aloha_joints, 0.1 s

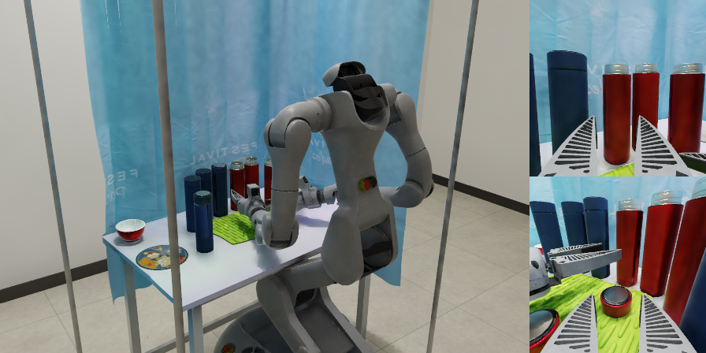R joints -98 -12 0 -107 3 -4 26, 504 -121 46, 83 48 -30, 50 -87 0, 75. L joints 77 9 33 -78 -4 -23 10, 574 -49 105, 92 -39 2, -39 -92 0, 68. Camera -1006 1162 897, 72 -61 -34, -65 -76 0
[1.349, 0.155, 0.578, -1.370, -0.063, -0.408, 0.178, 0.56, -1.709, -0.217, 0.006, -1.859, 0.059, -0.069, 0.460, 0.63]

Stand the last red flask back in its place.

[1.412, 0.196, 0.568, -1.460, -0.063, -0.381, 0.180, 0.67, -1.801, -0.237, 0.051, -1.971, 0.086, -0.099, 0.479, 0.64]
